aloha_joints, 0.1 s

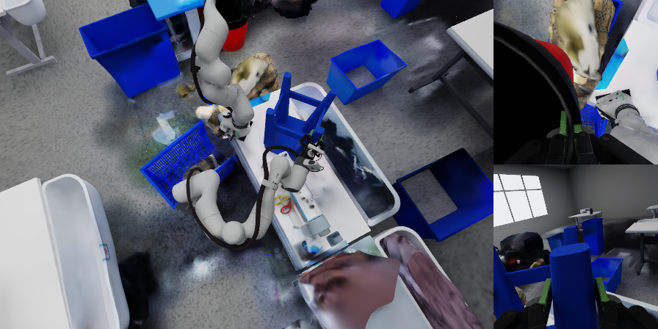R joints -40 87 96 -128 -5 181 -68, 483 224 1154, 4 100 4, 99 -4 -15, 48. L joints 48 -35 31 -98 28 69 12, -125 638 1332, -15 5 -99, 95 -25 -16, 5. Camera 372 -455 2337, -13 29 -95, 91 41 0
[0.841, -0.616, 0.536, -1.703, 0.494, 1.204, 0.210, 0.05, -0.699, 1.511, 1.671, -2.241, -0.083, 3.163, -1.188, 0.56]

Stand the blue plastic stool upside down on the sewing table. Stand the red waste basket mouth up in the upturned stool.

[0.841, -0.616, 0.536, -1.703, 0.494, 1.204, 0.210, 0.00, -0.716, 1.575, 1.655, -2.266, -0.100, 3.107, -1.225, 0.11]
